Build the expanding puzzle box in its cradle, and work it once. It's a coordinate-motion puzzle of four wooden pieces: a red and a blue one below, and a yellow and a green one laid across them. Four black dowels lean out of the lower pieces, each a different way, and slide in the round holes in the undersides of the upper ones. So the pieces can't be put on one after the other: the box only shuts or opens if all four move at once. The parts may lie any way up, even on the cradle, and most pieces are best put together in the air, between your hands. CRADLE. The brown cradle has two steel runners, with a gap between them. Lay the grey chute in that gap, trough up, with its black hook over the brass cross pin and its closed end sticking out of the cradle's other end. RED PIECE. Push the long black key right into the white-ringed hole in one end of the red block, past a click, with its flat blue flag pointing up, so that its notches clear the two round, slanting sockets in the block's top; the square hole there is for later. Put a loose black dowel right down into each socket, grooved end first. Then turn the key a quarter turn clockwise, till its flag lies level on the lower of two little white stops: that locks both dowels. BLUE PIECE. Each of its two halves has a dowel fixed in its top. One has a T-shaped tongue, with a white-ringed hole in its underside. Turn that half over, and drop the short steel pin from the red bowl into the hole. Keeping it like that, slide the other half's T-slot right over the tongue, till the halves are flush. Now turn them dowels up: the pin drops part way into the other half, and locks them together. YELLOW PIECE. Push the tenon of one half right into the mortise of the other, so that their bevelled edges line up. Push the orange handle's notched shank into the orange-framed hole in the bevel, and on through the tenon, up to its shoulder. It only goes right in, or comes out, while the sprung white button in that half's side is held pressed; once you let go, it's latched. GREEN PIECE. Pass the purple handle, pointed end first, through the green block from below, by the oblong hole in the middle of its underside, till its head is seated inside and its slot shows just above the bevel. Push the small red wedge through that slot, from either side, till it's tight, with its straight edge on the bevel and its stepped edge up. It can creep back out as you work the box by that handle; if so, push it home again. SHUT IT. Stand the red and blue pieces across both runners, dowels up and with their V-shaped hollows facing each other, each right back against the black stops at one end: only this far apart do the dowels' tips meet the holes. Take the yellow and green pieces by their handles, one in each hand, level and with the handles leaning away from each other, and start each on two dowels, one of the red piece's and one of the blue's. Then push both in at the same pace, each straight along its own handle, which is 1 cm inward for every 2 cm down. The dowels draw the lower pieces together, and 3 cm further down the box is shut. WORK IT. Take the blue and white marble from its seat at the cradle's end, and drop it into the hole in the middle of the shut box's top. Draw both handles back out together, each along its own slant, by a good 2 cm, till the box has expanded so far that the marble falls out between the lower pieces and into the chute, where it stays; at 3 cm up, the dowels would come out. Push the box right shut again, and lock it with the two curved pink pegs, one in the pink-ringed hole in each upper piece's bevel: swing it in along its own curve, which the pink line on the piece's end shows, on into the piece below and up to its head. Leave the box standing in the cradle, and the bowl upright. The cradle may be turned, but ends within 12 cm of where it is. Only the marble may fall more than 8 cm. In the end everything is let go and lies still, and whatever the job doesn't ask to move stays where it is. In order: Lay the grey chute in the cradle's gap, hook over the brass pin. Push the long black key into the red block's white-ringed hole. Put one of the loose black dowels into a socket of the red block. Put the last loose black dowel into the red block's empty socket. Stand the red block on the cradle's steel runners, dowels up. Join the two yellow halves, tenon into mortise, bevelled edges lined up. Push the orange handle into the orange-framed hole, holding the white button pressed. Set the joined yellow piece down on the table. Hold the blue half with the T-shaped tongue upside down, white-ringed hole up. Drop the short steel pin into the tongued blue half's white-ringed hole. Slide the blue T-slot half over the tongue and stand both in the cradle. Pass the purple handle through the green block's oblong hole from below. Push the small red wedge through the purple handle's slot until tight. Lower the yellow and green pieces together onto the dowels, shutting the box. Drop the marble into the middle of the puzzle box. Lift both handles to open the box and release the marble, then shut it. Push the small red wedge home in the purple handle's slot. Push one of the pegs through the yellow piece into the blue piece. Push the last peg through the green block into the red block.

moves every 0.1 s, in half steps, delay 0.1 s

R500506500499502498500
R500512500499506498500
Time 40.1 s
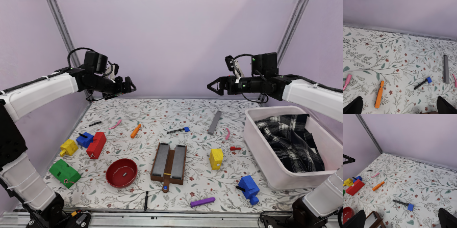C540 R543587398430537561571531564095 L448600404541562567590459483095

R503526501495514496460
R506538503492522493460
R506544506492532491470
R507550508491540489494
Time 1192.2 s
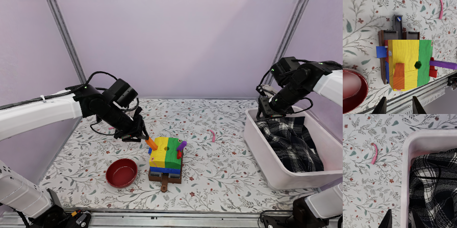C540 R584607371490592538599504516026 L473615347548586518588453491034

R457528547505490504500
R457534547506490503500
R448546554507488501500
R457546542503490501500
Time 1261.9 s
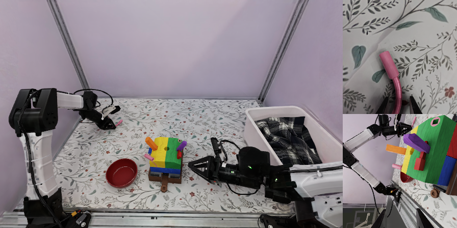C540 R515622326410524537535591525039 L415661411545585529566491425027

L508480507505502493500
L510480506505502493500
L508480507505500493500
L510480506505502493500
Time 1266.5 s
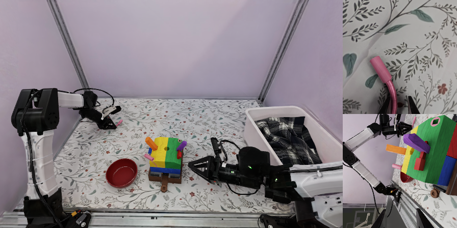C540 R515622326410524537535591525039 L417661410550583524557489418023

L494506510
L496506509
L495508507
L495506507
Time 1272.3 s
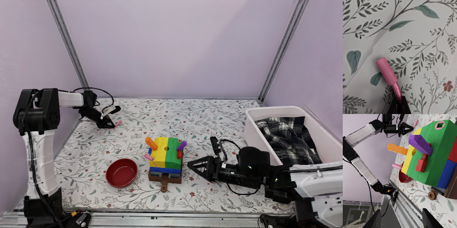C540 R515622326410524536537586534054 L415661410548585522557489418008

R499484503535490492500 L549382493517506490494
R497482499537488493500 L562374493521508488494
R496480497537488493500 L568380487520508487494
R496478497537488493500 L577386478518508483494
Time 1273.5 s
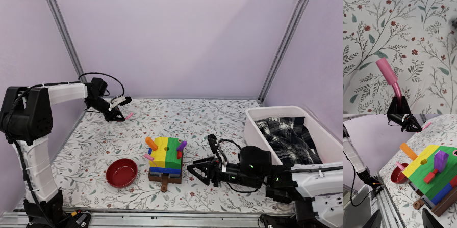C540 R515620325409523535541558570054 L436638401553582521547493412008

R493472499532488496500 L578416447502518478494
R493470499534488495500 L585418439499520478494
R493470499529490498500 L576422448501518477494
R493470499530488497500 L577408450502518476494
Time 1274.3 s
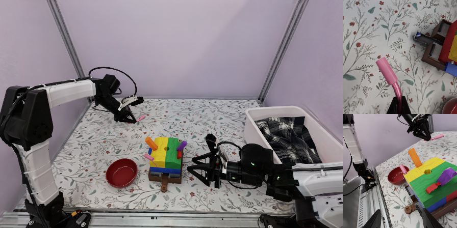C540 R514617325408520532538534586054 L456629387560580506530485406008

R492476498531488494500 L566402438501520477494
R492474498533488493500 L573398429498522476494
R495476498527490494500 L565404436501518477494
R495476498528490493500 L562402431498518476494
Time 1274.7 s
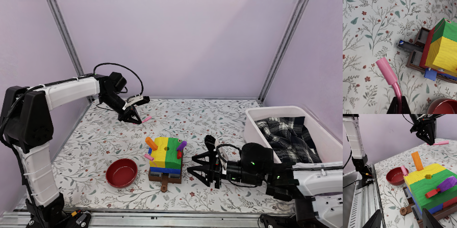C540 R514616324407520531535521591054 L463624380561579498522481404008

R495476498528488493500 L558402427498518476494
R495478498533488493500 L562398417496522477494
R495478498527490494500 L556406428498520476494
R494478497528488493500 L552410421496520477494
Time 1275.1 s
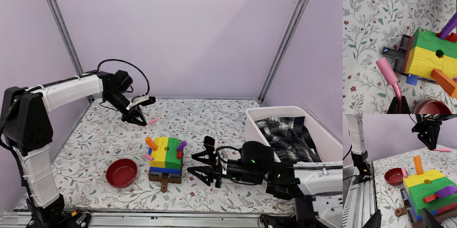C540 R514615324407520530532507595054 L470619372562578490513478403008

R494476497530488492500 L546416415495520478494
R495474498535488492500 L550418401493524479494
R495476498536486491500 L550422389492528477494
R495478498536486491500 L544428386492530477494
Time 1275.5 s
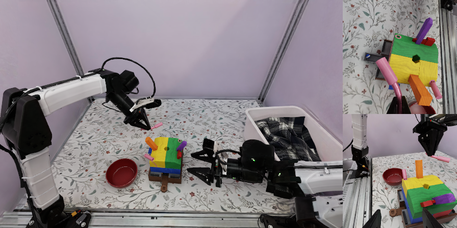C540 R513614324406520528527493596054 L476616362561577481504473404008

R494478497538486490500 L537438385490528478494
R494480497528490493500 L526446412491522480494
R495478496528488493500 L519462407490524483494
R495478496530488492500 L514474403487524484494
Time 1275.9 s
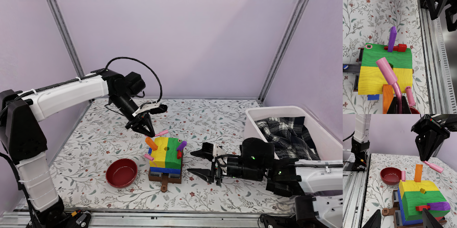C540 R513613323406520527522477595054 L481612350559575471492470405008

R494476497533486493500 L513482387485528485494
R494474497541486491500 L515480379484532484494
R494474497544484489500 L512476386486530483494
R495478496536486491500 L507470414488522482494
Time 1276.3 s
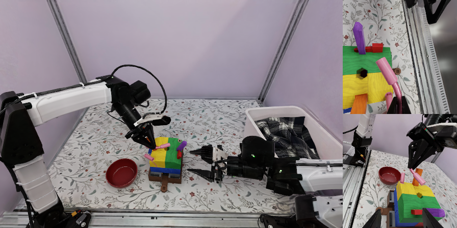C540 R512611323405521525516462591054 L482616337553574460482464409008

R495476496538486490500 L505468431490516483494
R495478496542484488500 L505464442490512483494
R494474497549484486500 L505464451492510482494
R495472496551482485500 L504464459492508482494
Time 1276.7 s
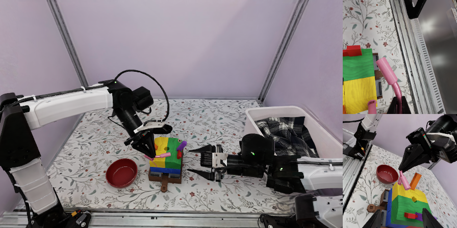C540 R512610322405522523508445583054 L483617330550574454475462411007

R495474496553482484500 L505462468492506482494
R497476495555480483500 L504462470492504482494
R494480494553480484500 L504462470492504482494
R491482491551480485500 L505462472493504483494
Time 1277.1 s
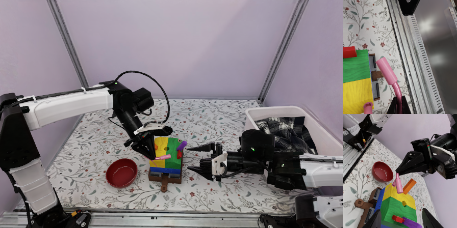C540 R511608322405523522497426567054 L483617329550573453474461412007

R483486494545482486500 L505462472495504482494
R477488497537484488500 L505462472495504482494
R478494498525488491500 L505462472495504482494
R478502498517492493500 L505462472495504482494
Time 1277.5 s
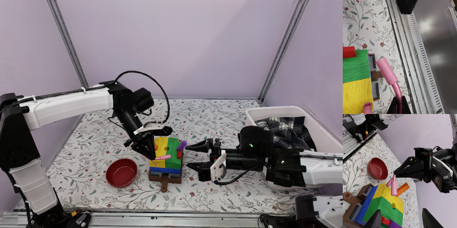C540 R510606322405524521489414550054 L483617329549573453474461412007

R477502497510492494500 L505462472495504482494
R476498498507494496500 L505462472495504482494
R477492497506494499500 L505462472495504482494
R477490497504496503500 L505466476493502483494
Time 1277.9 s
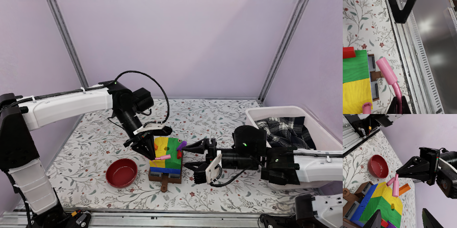C540 R508608323406527520484412545054 L482616328550573453473461412007

R476490495 L506474483495502487494
R479488496 L506490490493502492494
R482482496503496505500 L504500495494500497494
R487476498503498505500 L504502495
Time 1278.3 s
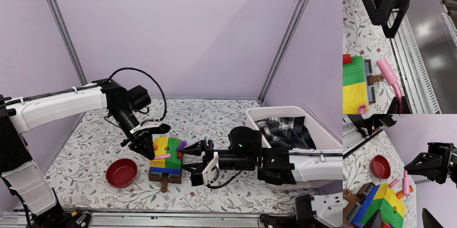C540 R506610322406529519482412544054 L483612326554569452470462412007

R487476498503498505500 L503502498
R487478498501498506500 L503500498
R489482497 L503500498
R489484497 L503500498
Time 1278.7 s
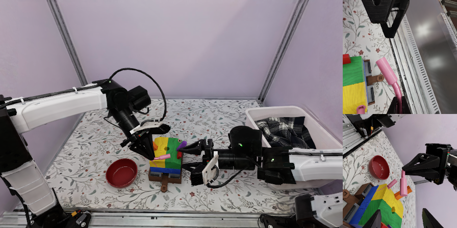C540 R506609322406528519483412544054 L482612326554569451470462413007

R489484497 L504500500
R489484497 L504500500
R489484497 L504500500
R489484497 L504500500
R490484499 L504500500
R492484498 L504500500
R492486498
R492486498
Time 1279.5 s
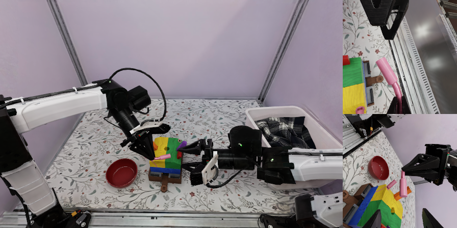C540 R505609322406527519483412543054 L483612325554568451470461413007

R492486498 L501504502
R492486498 L501504502
R492486498 L501504502
R492486498 L501504502
R495488498 L501504502
R496494497 L501504502
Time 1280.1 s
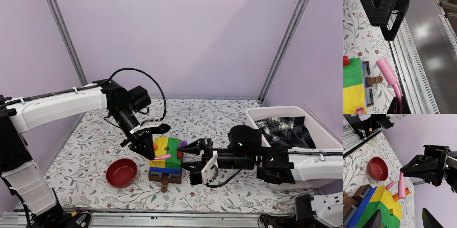C540 R505608322405526519484411543054 L483612325554568450469461413007

L501504502
L501504502
L501504502
L501504502
hold
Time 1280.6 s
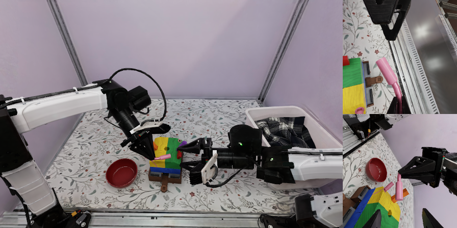C540 R504607322405525519484411543054 L483612325554568450470461413007

hold
hold
hold
hold
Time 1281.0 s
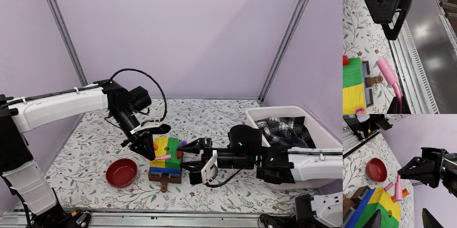C540 R504607322405525519485411543054 L483612325554568450470460413007

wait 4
R497502502
R494504501
R484508500500500500481
R475506500499498503481
R467504502500500504488
R464498509499502507500
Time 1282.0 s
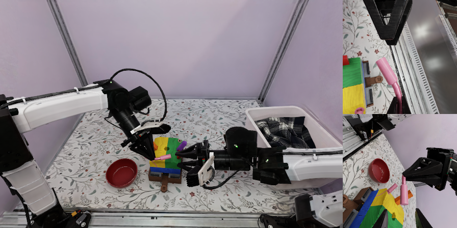C540 R502610322405527517483412544037 L483612325554568450470460413007

R470490508501502506500
R475486509501502506500
R480484509503504505500
R480488509503504505500
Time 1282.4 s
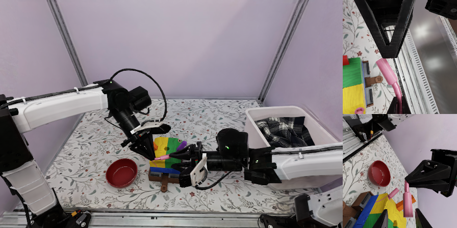C540 R498611322405527516483412545036 L483612325554568450470460413007

R483492510
R484494512
R484492512
R487488510
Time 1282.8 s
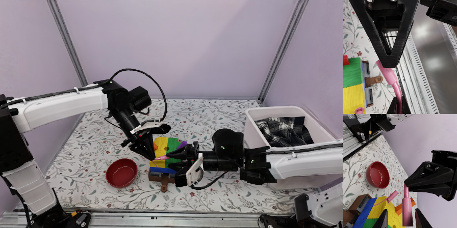C540 R495612322405526516483412544036 L483612325554568450470460413007

R491490508
R492490507
R495490507
R495492507
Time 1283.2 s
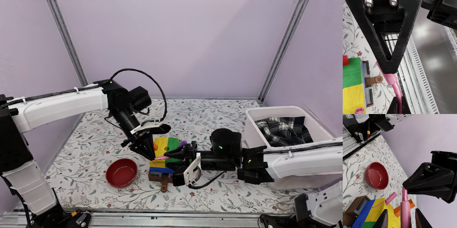C540 R494612323405526517484412544036 L483612325554568450470460413007

R497492506
R498490505
R498490505
R498490505
R498490505
R498490505
R498492505
R499496503
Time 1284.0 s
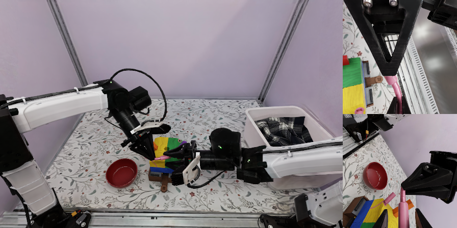C540 R493611323405525517485412544036 L483612325554568450470460413007

hold
hold
hold
R501498502500500500464
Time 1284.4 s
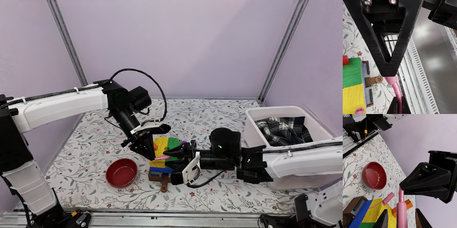C540 R493611323405525518485411544036 L483612325554568450470460413007

R501500502500500500464
R500500500500500500480
R500500500500500500488
R500500500500500500488
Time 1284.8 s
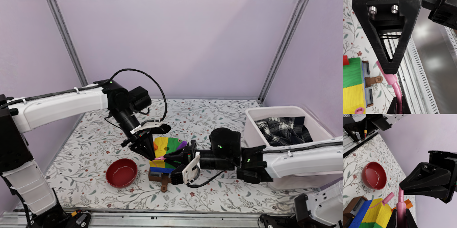C540 R493611323405525518485411544012 L483612325554568450470460413008

R500500500500500500488
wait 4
L500500500500500500515
L500500500500500500515
L500500500500500500513
hold
hold
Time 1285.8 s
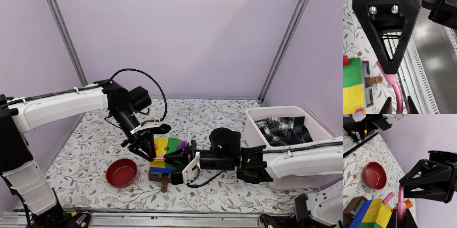C540 R493611323405525518485411544012 L483612325554568450470460413021

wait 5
L496496505
L491492509
L484482516
L477470524
R500490500 L473460538501496497500
R500480500 L472456543498492497500
R506464506496500500490 L476462552495484496500
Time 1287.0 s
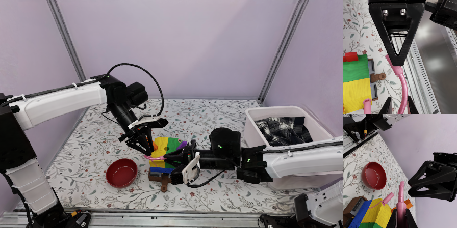C540 R493611323405525518485411544012 L481610329555568451471461413021

R513454511493502499490 L486470561492478493500
R529452518483502498490 L498480570484472493500
R539452524477502499490 L512484578481468490500
R553474537465504499490 L522484584474464490519
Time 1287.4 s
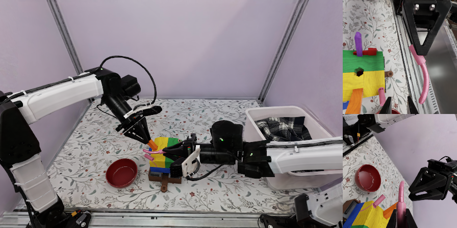C540 R493602325404522519489412546012 L478606339563564456481458411021

R559498540455502498490 L527482586468464488519
R564520540446500498490 L528476587464466488513
R568530540440500499490 L530474586459470488500
R568534535436498501490 L525478582455472489500
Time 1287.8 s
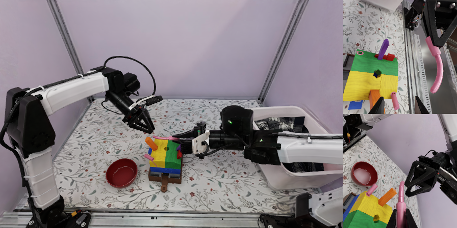C540 R501598335405523521495421561012 L481606352572555458494445417040

R569538530436496501490 L520484576451474491500
R570546527434496500490 L510504568448476493500
R571552524432494501490 L506518563446478494500
R568552519434494500490 L500542553448480493500
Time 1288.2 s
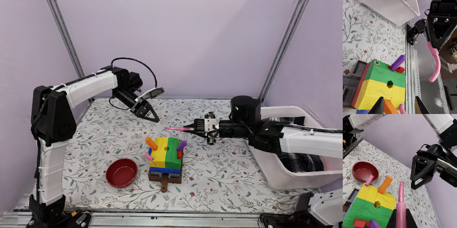C540 R510599346405523520502439579012 L485608365580543458502429430040

R564552517435494502490 L496554546452482492500
R548552503444492499490 L495542532465486494500
R548556508442492498490 L493546524471490493500
R553558514437494498490 L494556522474490494500
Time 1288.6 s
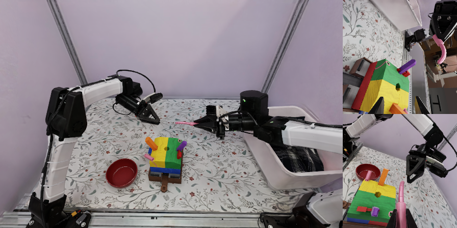C540 R519599353404523518506456590012 L484616371584533457506416446040

R558566522436496501490 L494554517476492495500
R559566527439498502490 L493548516479492496500
R542572513449494503490 L495526512488496495500
R530574500458492503490 L495508507494496497500
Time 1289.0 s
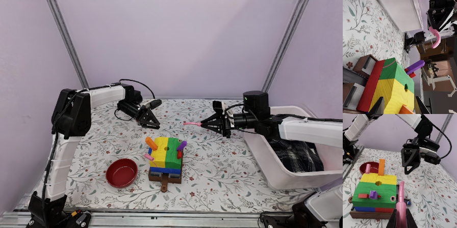C540 R527607361405526515510481598012 L484624373586527456506410457040

R519560489468492504490 L496500505
R508556482479492503490 L497498502
R503552477485492502490 L495498503
R502552478488492502490 L494498501
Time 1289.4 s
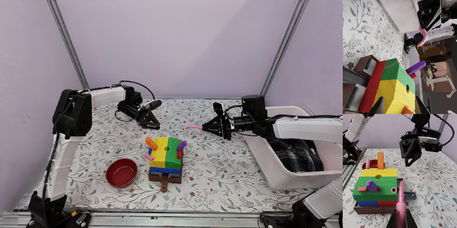C540 R529614363404526512510493599012 L484625374586526456506410458040

R502550478489492501490 L495496503
R502544478489492501490 L495496503
R500538479491492500490 L495496503
R498536476491492500490 L495496503
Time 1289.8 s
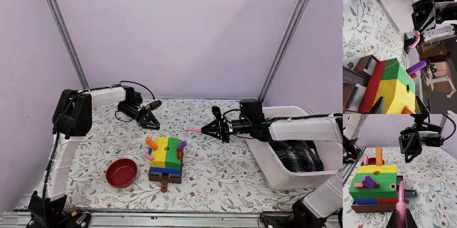C540 R529618364404526512511494599012 L484625374586526456506409458040

R497538474491492500490 L495496503
R498538471489492501490 L496496500
R499534473488492500490 L497498499
R498532476490494499490
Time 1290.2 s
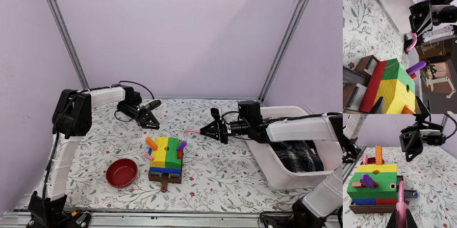C540 R528620364404525511510494599012 L483625374587525457506409458040

R501528477490494499490
R502526476490494499490
R505526476490494499490
R506528478490494499490
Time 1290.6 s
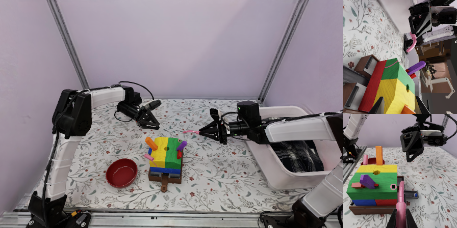C540 R527621364404525511509494599012 L483625374587525457506409459040

R506528478490494499490 L500496500
R505528476489494497490 L500496500
R507528476489494497490 L500496500
R507526476489494497490 L500496500
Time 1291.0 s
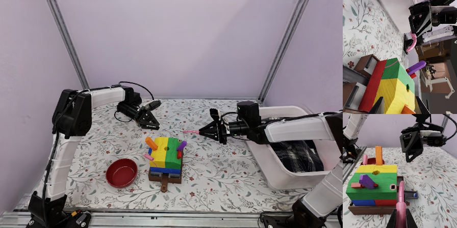C540 R527621364404525511509494599012 L483626374587525457506409459040

R507526476489494497490 L500494500
R507526476489494497490 L500496500
R507526476489494497490 L500496500
R507526476489494497490 L500494500
R505526476489494497490 L500496500
R505520481492496498490 L500496500
R503512489495498498490 L500496500
R502508492 L500496500
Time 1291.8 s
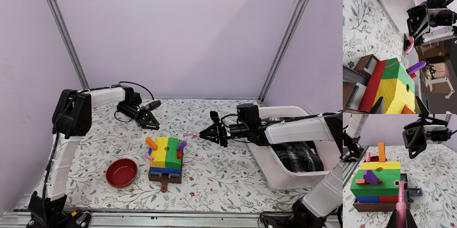C540 R527623362404526509508497600012 L483626374587525457506409459040

R501504493 L500496500
R501504493 L500496500
R502504495 L500496500
R502504495 L500496500
R502504495 L500496500
R502504495 L500496500
R502504495 L500496500
R502504495 L500496500
R500502496 L500496500
L500496500
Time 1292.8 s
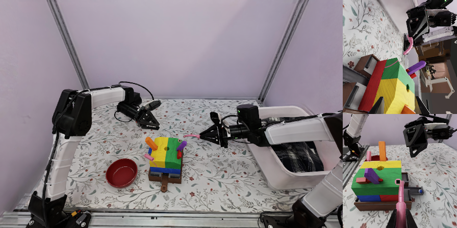C540 R528624361404526508508498600012 L483626374587525457506409459040

L500496500
L500496500
R499500498 L500496500
R496500497499498503490 L500496500
R494502497
R491504496498498505490
R486506499498498508490
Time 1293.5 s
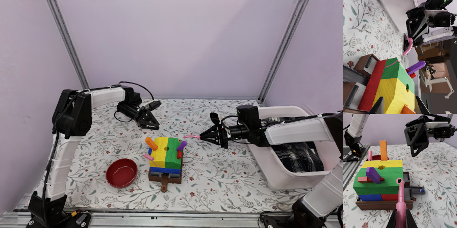C540 R528625361404526507507499600012 L483626374587525457506409460040

R484506500499500510490
R483502503500500509490
R484498504502500508490
R484494509504500507490
